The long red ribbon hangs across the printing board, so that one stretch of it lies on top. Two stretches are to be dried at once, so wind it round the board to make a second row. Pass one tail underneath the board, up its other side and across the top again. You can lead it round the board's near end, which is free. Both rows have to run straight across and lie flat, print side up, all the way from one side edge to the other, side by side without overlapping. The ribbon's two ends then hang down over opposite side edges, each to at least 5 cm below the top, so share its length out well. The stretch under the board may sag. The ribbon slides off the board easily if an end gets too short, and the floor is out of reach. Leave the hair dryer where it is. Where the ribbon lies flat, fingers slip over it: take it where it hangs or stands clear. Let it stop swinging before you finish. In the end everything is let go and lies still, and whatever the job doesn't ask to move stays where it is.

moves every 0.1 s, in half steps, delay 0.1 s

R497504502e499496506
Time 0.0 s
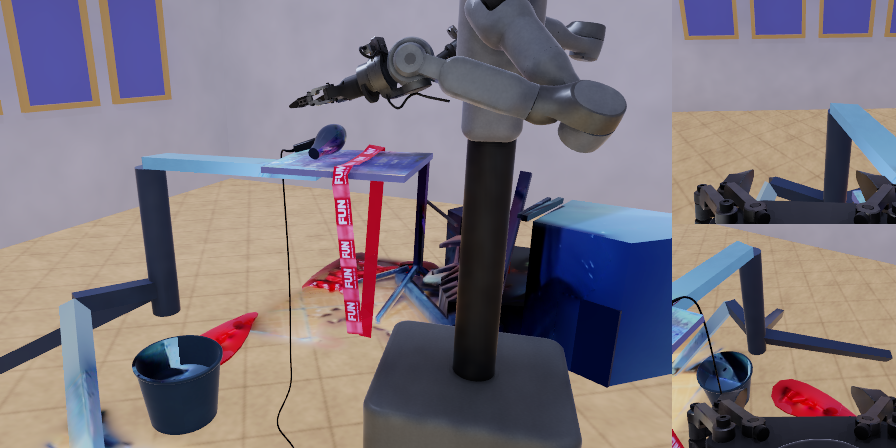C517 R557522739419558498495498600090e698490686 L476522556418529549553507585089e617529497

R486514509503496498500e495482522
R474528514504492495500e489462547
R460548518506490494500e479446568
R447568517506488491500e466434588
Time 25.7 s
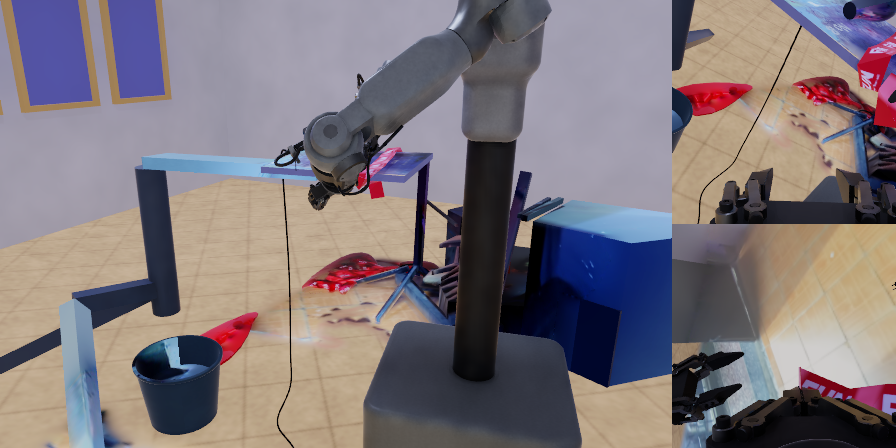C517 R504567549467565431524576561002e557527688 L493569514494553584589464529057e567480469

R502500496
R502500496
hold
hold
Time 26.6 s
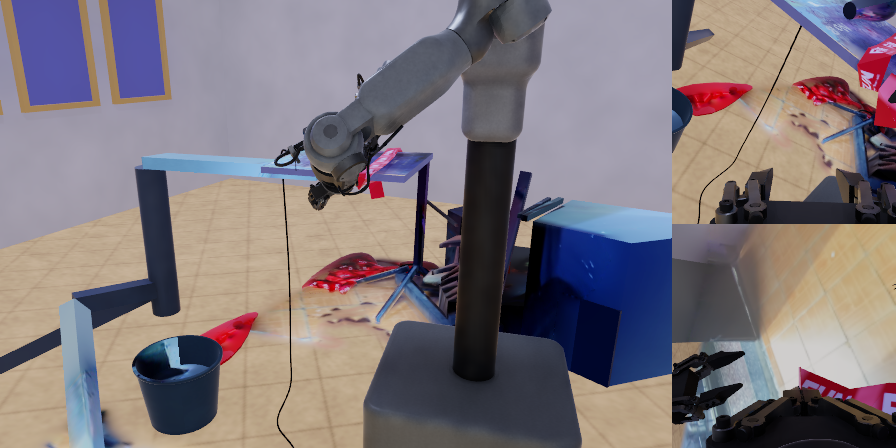C517 R504567549467565431524576561002e556527688 L493569514494553584589464529057e567480469

R500500500502500499535 Le489494502
R500500500500500500528
R501500502500500500510
R499500503
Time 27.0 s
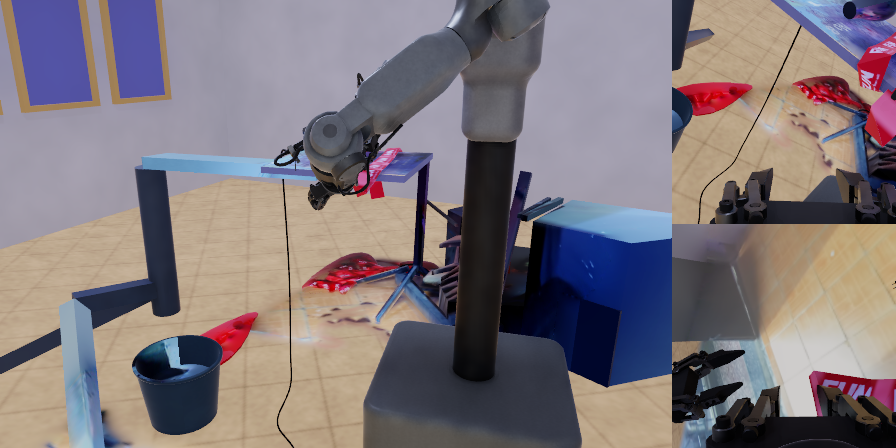C517 R504567548468565431524576561035e556526687 L493569514494553584589464529057e567479470

hold
hold
hold
R502490506498500501518
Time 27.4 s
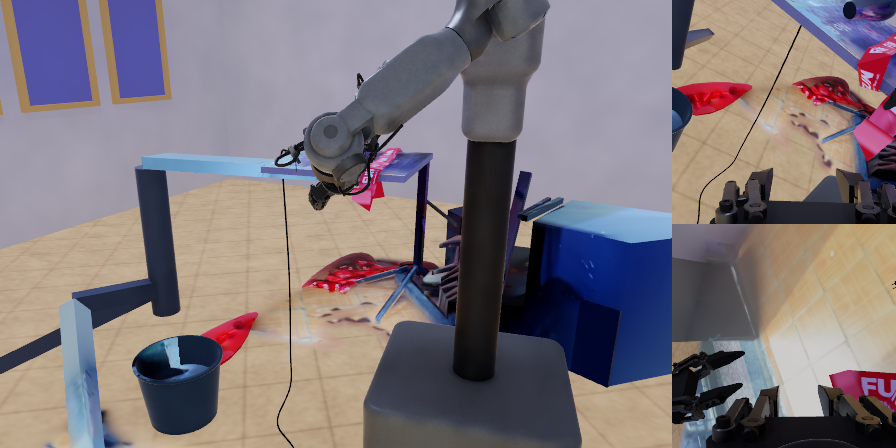C517 R504567549468565431524576561036e556526688 L494569514494553584588464529057e567479470

R505478511497500499518
R510452527494500502513
R511430540489502505500
R517418560487502506500
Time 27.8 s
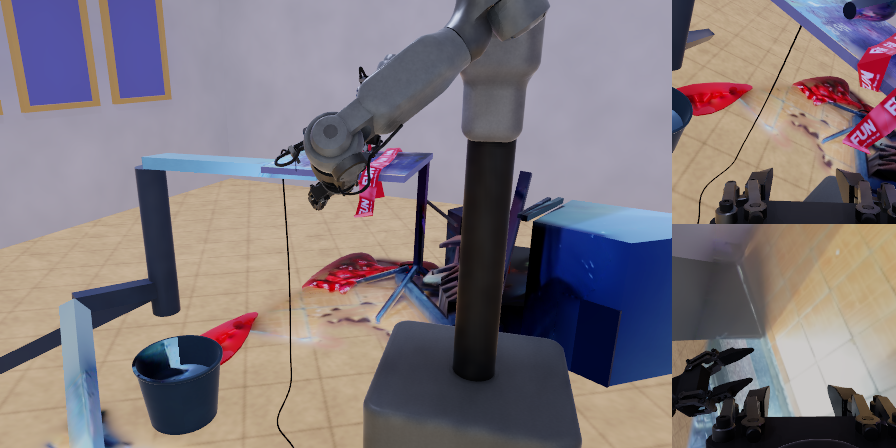C517 R506561552468563429523578558053e558525693 L494569514494553584589464529057e567479470

R520414573485502507500
R527422587485500507500
R533434597487500506500e578468605
R535454608489504505500
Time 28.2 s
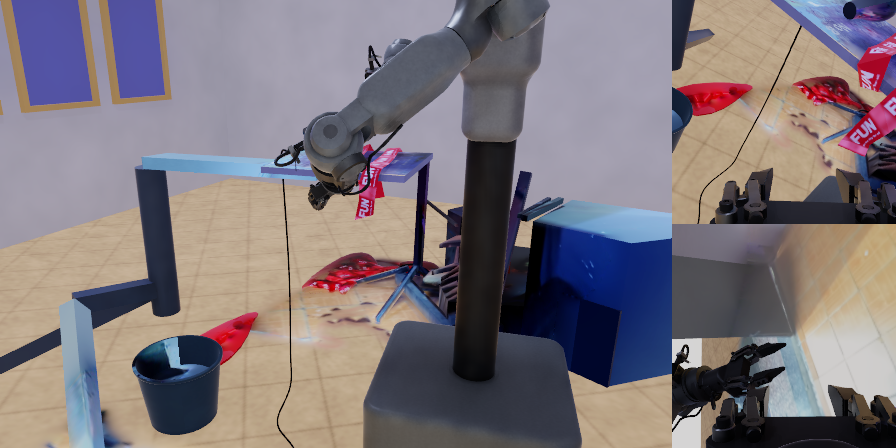C517 R511544565466553423520585550053e569522709 L493569514494553584589464529057e567479470

R538466613490504504500
R543482617492504503500
R542490620495504503500
R543500622497504502500
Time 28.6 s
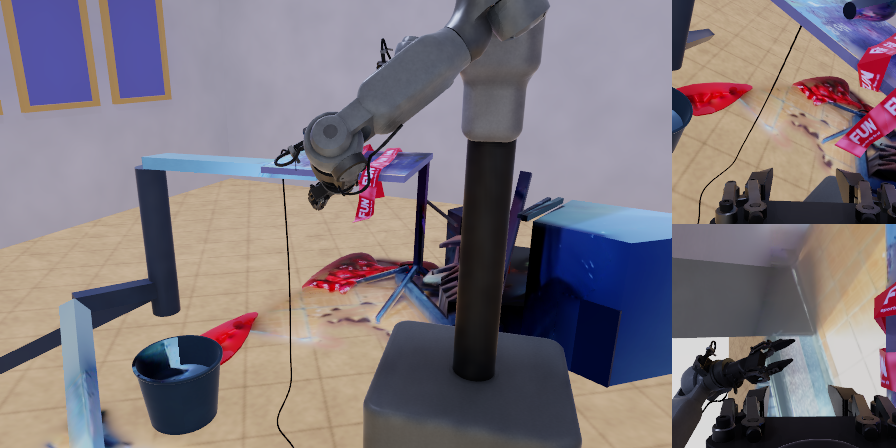C517 R520536585464545419516589542053e592513728 L493569514494553584589464529057e567479470

R542502623498506501500
R543508624500508500500
R543510624502508499500
R544514626504508500500
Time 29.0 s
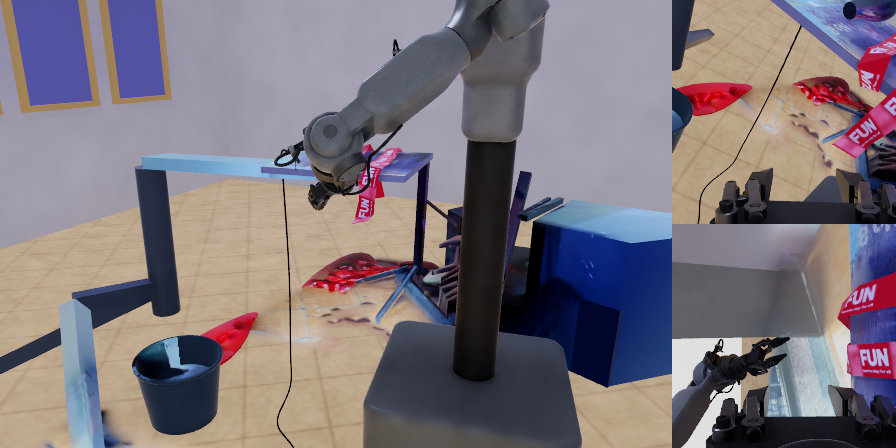C517 R530534607462541417515591538053e622493740 L493569514494553584589464529057e567479470

R542514627504508500500
R542516627506508498500
R539520629508510497500
R539520626508510497500
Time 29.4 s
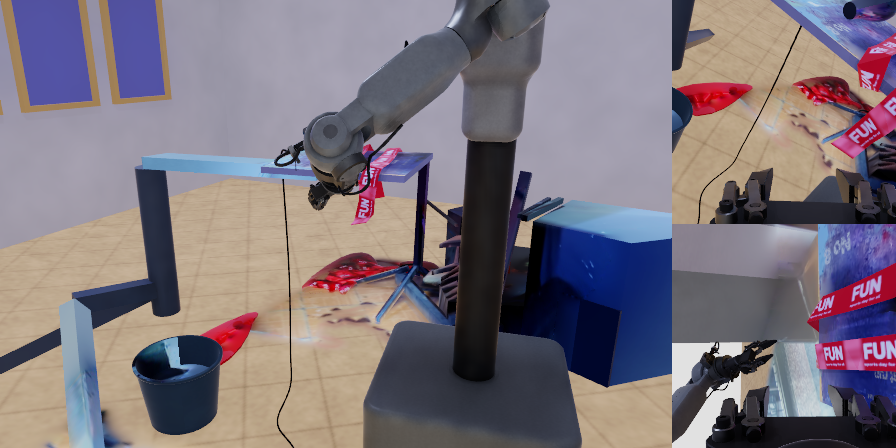C517 R539534630460541418514591539053e646466738 L493569514494553584589464529057e567479470

R539522626508512497500
R540526624509512499500
R543530622509510499500
R542534620508510497500e514434465
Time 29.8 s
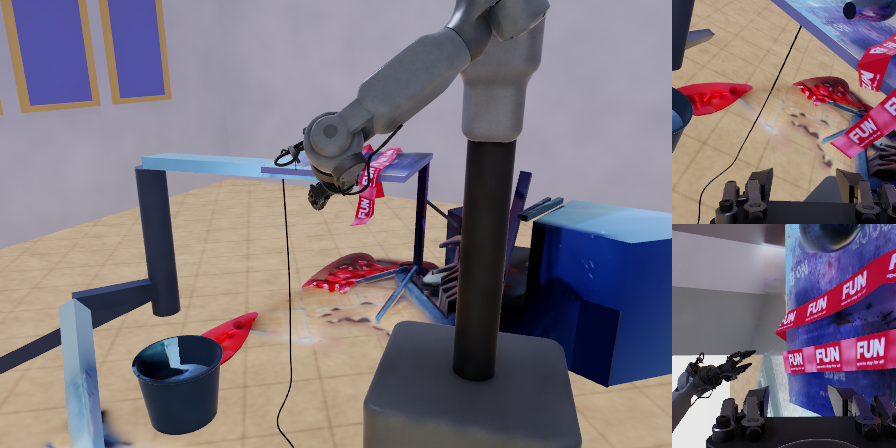C517 R548538653456544422516590542053e658446729 L493569514494553584589464529057e567479470

R541538618509510499500e497440476
R548546614508508497500
R549548611506510498500
R541546602506510498500
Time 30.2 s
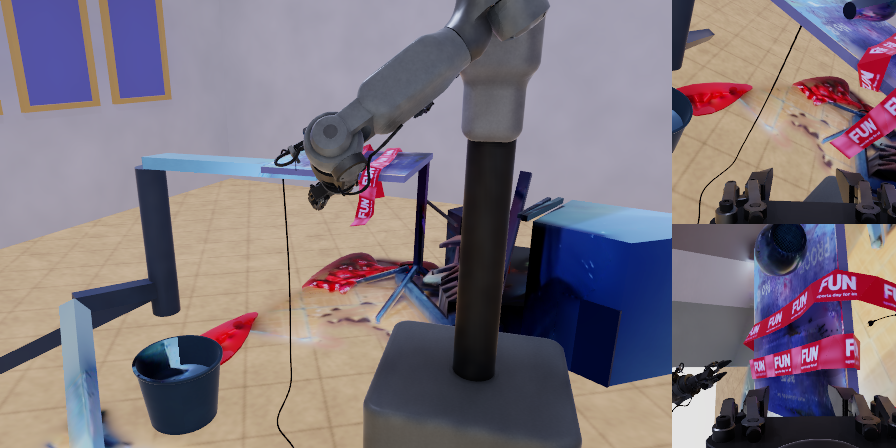C517 R557544676451547426517588545053e659437725 L493569514494553584589464529057e567479470

R540546593506508498500e476486508
R531536575504506500500e471488511
R532536558505504497500
R520522535
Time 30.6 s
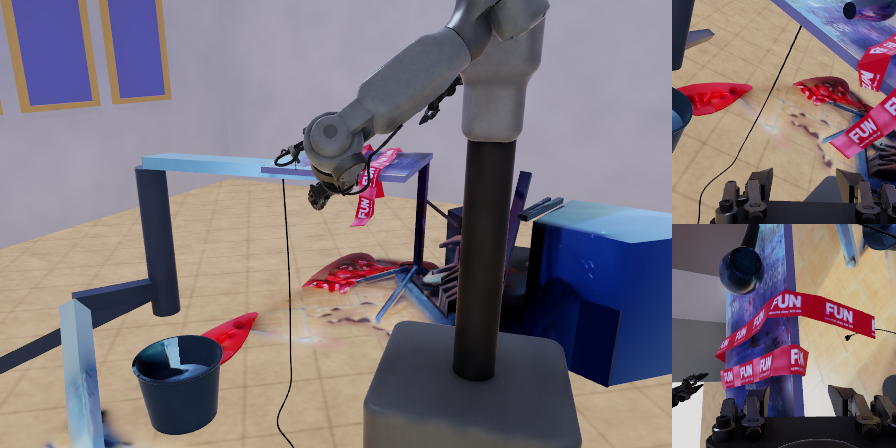C517 R564552693448550431519586548053e656435725 L493569514494553584589464529057e567479470

R511514521
R504506510
R502504503e489498505
Re489496505
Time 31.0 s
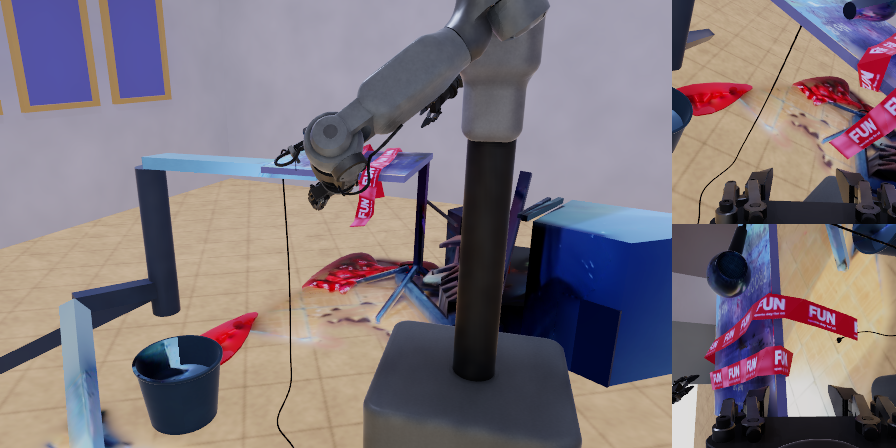C517 R566554697448551432520585548053e655436726 L493569514494553584589464529057e567479470

hold
hold
hold
hold
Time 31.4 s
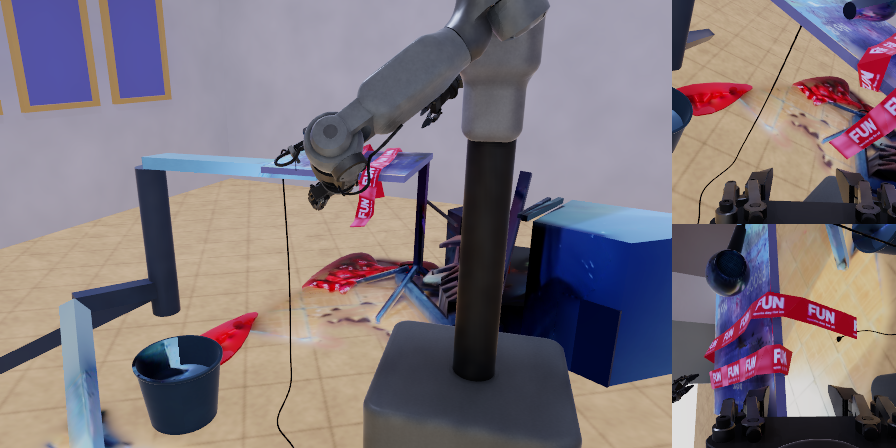C517 R566555697448551432520585548053e654435726 L493569514494553584589464529057e567479470

hold
hold
hold
hold
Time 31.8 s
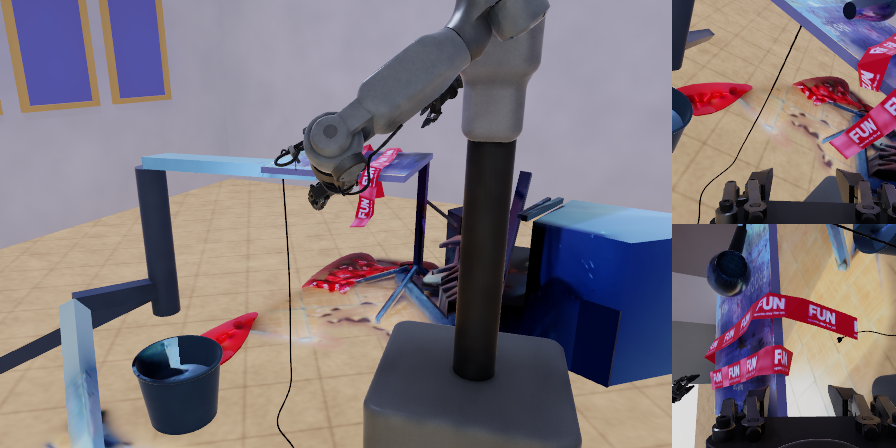C517 R566554697448551432520585548053e654435726 L493569514494553584589464529057e567479470

hold
hold
hold
hold
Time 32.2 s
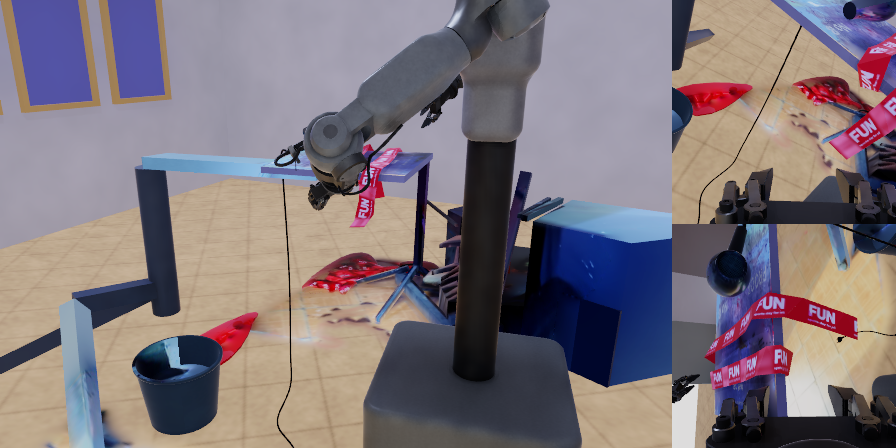C517 R566555697448551432520585548053e654435726 L493569514494553584589464529057e567479470

hold
hold
hold
hold
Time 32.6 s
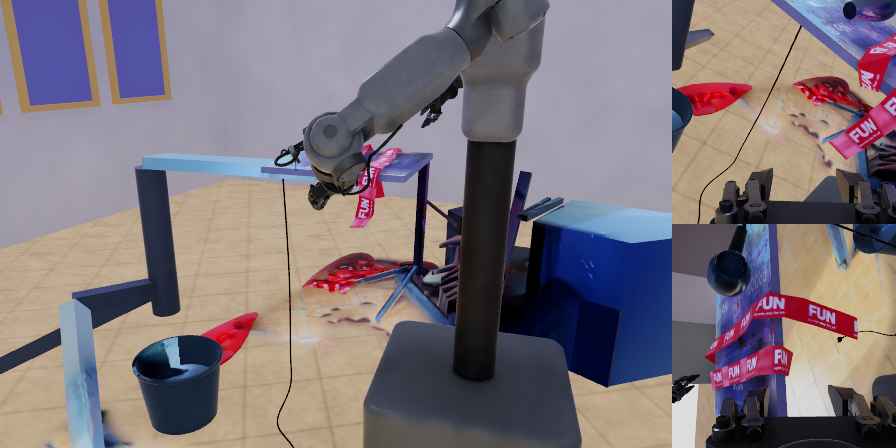C517 R566555697448551432520585548053e654435726 L493569514494553584589464529057e567479470

done
